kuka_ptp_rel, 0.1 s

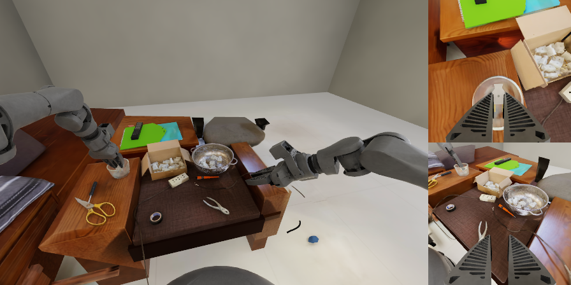R joints -27 -71 -28 -122 61 -48 19, 537 -123 181, 45 58 -68, 79 -61 0, 35. L joints -38 49 97 -44 -88 62 -8, 666 476 131, 35 1 -94, 3 -100 0, 20. Base. Camera 38 27 668, 84 0 -54, 0 -100 0

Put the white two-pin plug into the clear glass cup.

R: GRIP(36.2)
L: PTP_REL {A1 0.01, A2 -0.62, A3 0.14, A4 0.81, A5 0.38, A6 0.04, A7 -0.26}
L: GRIP(32.6)
